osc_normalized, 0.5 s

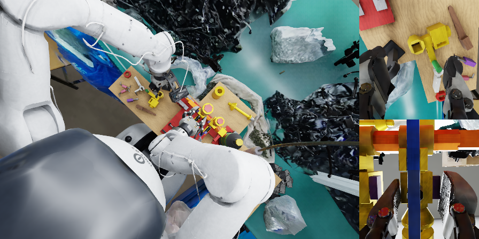R 368 -34 188, 81 -1 -59, 2 100 1, 43. L 332 150 182, -23 -23 -94, -96 21 19, 61. Camera 241 -31 985, 6 6 -100, 69 -73 0

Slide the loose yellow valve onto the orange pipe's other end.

[0.000, 0.000, 0.000, 0.000, 0.000, 0.000, 1.00, -0.083, 0.067, -0.092, 0.049, -0.259, -0.492, -0.01]
